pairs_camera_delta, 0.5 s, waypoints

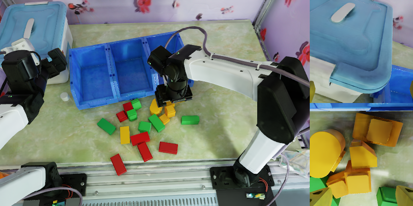R 61 -5 729, -3 40 92, 96 -23 13, 59. L -371 -144 669, -26 -62 74, 91 -41 -2, 93. Camera 707, 0 -50 -87

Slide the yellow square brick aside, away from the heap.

R: position x=+0 y=+32 z=+18 rotation rx=-0.5 ry=-0.9 rz=-3.2 grip=-1 | L: position x=+0 y=+0 z=+0
